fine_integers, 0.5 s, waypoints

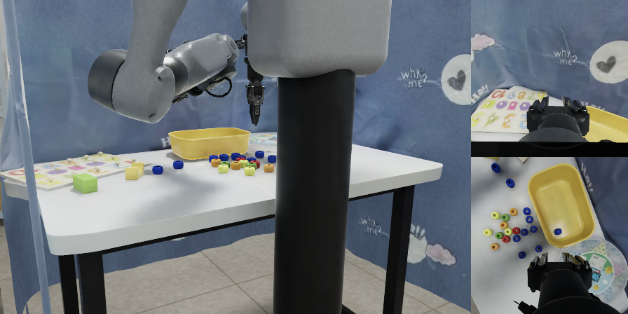R 495 -193 103, 1 0 -100, 94 -35 1, 41. L 539 116 154, 83 32 -45, 39 -92 6, 39. Camera -556 464 268, 85 -48 -22, -49 -87 0
49500,-19322,10280,25707,17893,144,4062,53880,11626,15429,-24888,-5618,-15506,3918

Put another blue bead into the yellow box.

43852,-18113,5925,25719,18085,-4,4134,52454,16098,18780,-22934,-7092,-15804,3962
